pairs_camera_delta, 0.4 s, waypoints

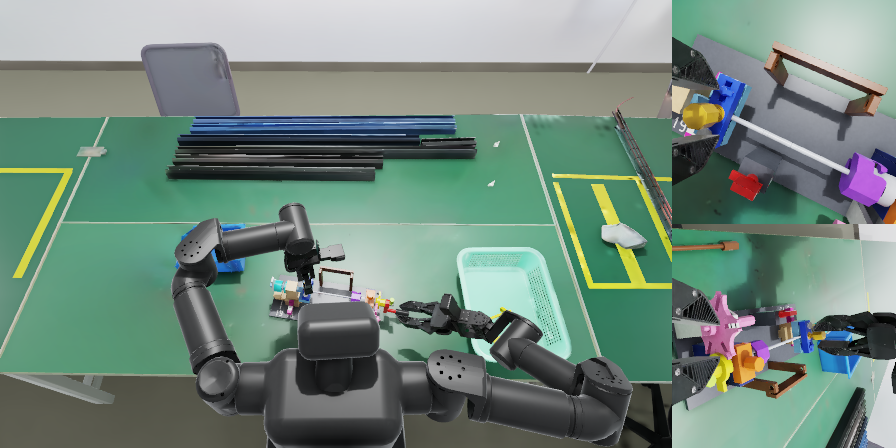R 206 269 1246, -80 -1 60, 37 -79 49, 30. L -97 201 1336, 1 54 84, 25 81 -52, 43. Camera 1384, -1 -54 -84

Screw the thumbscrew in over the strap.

R: position x=+0 y=+0 z=+0 rotation rx=-0.1 ry=+0.0 rz=-0.1 grip=+1 | L: position x=+2 y=-2 z=-1 rotation rx=-0.7 ry=-20.3 rz=-33.2 grip=+1
